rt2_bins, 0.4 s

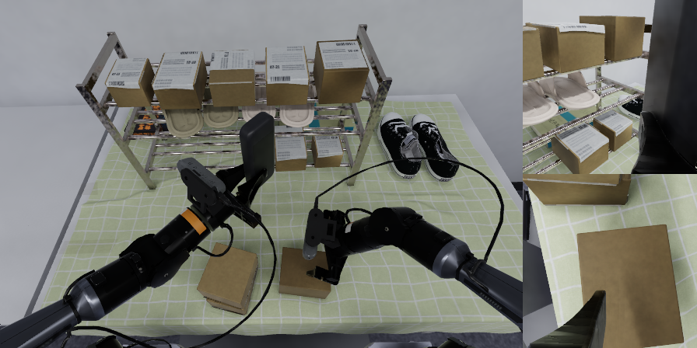R 219 -93 134, 13 44 -89, 97 -22 3, 99. L 293 33 336, 73 -68 0, -68 -73 1, 24. Camera -5 7 749, 58 3 -82, 0 -100 -3

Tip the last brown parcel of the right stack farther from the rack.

0 119 123 128 124 132 136 0 128 128 128 128 128 128 255
